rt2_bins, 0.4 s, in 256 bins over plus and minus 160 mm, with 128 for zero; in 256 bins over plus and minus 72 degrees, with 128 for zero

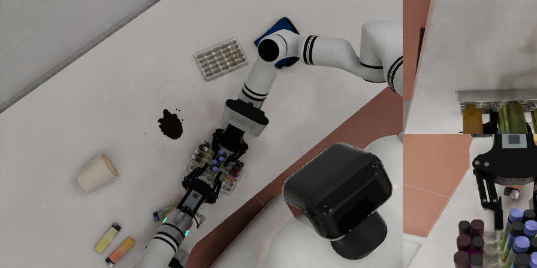R 261 -35 20, -16 63 -76, 97 25 0, 26. L 249 17 59, 23 -88 -42, 97 24 3, 31. Camera 117 178 1203, 18 -18 -97, -70 -71 0

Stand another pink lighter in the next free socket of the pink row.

0 128 128 128 128 128 128 146 121 151 146 136 136 128 130
